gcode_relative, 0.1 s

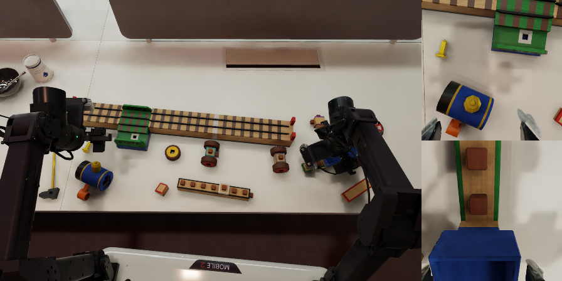R 384 -339 74, 8 -23 -97, 94 34 0, 68. L 310 356 201, 34 3 -94, 7 -100 0, 63. Camera 15 5 878, 43 4 -90, 8 -100 0

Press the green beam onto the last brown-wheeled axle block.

T1 G91 G1 X0.4 Y0.1 Z-1.1 A0.0 B0.0 C0.0 S68.4
T2 G91 G1 X0.0 Y0.0 Z0.0 A0.0 B0.0 C0.0 S63.5
